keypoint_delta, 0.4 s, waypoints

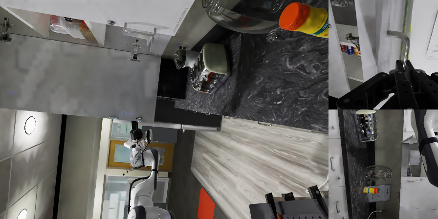R -921 -16 583, 80 -23 55, -57 0 82, 9. Camera 569, -81 15 57, 19 98 0

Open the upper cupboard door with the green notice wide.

R495498503499506503507506493
